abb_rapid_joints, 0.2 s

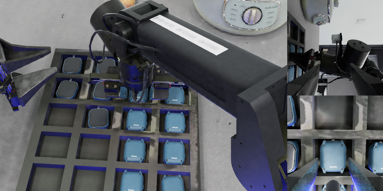R joints 46 141 125 -61 11 36, 391 56 38, 26 3 -97, 13 -99 0, 43. L joints 12 102 22 84 67 -92, 342 202 159, 56 -83 1, 0 1 100, 49. Camera -34 -38 625, 58 11 -80, 19 -98 0
T_ROB_R: MoveAbsJ [46.3,141.2,125.1,-60.6,10.7,36.5], vmax, fine, tool0;
T_ROB_R: g_MoveTo 43.5;
T_ROB_L: MoveAbsJ [12.2,102.3,22.5,84.0,66.7,-92.4], vmax, fine, tool0;
T_ROB_L: g_MoveTo 48.6;

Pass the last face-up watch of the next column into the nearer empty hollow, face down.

T_ROB_R: MoveAbsJ [46.3,141.2,125.1,-60.6,10.8,36.6], vmax, fine, tool0;
T_ROB_R: g_MoveTo 52.7;
T_ROB_L: g_MoveTo 49.3;
